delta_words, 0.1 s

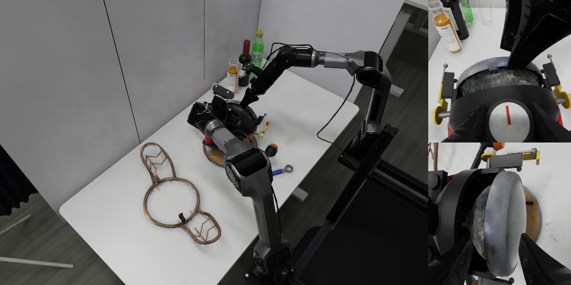R 119 842 854, -54 84 -7, 41 33 85, 46. L 58 832 787, 46 64 62, 80 1 -60, 42. Camera 1054, 0 79 62, 100 0 0

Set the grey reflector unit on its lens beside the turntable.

R left 3 down 13 near 3 tipright 1 close 1 L right 1 away 3 ccw 1 tipright 1 close 17
